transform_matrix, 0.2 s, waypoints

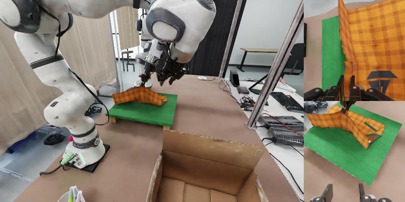R 373 -337 421, -31 47 -82, 84 55 0, 44. L 153 -48 273, -31 -32 -89, 4 93 -35, 12. Camera 456 -922 649, -22 84 -49, 97 25 0
right matrix: -0.448 0.838 -0.311 0.373 0.691 0.545 0.474 -0.337 0.567 -0.003 -0.824 0.421; gripper: 0.044
left matrix: -0.950 0.043 -0.311 0.153 0.149 0.934 -0.324 -0.048 0.276 -0.354 -0.894 0.273; gripper: 0.012

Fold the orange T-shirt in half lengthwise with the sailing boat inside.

right matrix: -0.447 0.838 -0.312 0.372 0.692 0.545 0.474 -0.337 0.568 -0.004 -0.823 0.421
left matrix: -0.949 0.035 -0.314 0.149 0.147 0.928 -0.343 -0.048 0.280 -0.371 -0.885 0.281; gripper: 0.000
